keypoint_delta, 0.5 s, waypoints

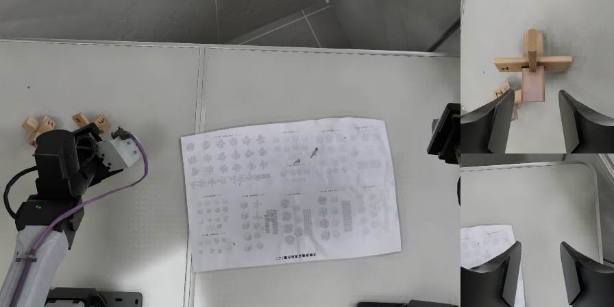R 385 854 195, 9 60 79, 99 -1 -11, 47. L -286 959 175, 9 76 65, 47 54 -70, 52. Camera 1028, 0 99 17, 100 0 0

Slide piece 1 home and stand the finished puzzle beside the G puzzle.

R500500500495500500504500499 L497471477502502498498496504
